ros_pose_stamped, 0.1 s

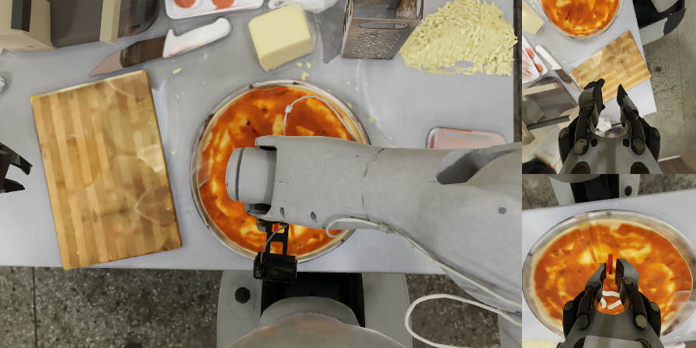R 212 74 24, -34 3 -94, 8 100 0, 16. L 300 409 282, -15 -41 -90, -94 34 0, 20. Camera 302 11 833, -1 11 -99, 0 -99 -11
right_pose: {position: {x: 0.2124, y: 0.0744, z: 0.0240}, orientation: {x: -0.042, y: -0.984, z: -0.006, w: 0.176}}
right_gripper: {position: 0.0159}
left_pose: {position: {x: 0.2998, y: 0.4086, z: 0.2818}, orientation: {x: 0.558, y: -0.798, z: 0.130, w: 0.184}}
left_gripper: {position: 0.0205}

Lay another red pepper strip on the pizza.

right_pose: {position: {x: 0.2129, y: 0.0714, z: 0.0439}, orientation: {x: -0.052, y: -0.984, z: -0.008, w: 0.172}}
right_gripper: {position: 0.0257}
left_pose: {position: {x: 0.2997, y: 0.4086, z: 0.2817}, orientation: {x: 0.559, y: -0.798, z: 0.130, w: 0.183}}
left_gripper: {position: 0.0209}
